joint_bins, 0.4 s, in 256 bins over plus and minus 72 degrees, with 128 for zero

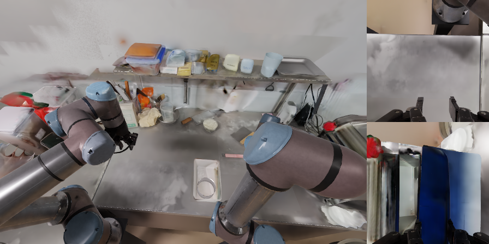R joints 64 -77 113 2 -213 124, 381 -616 195, 3 -94 -33, 0 33 -94, 39. L joints 51 -118 115 -86 -90 -38, 309 250 305, 0 0 -100, 1 100 0, 41. Camera -61 -24 897, 67 3 -74, 6 -100 1

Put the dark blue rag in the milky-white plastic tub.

149 125 121 188 114 174 1 128 128 128 128 128 128 117
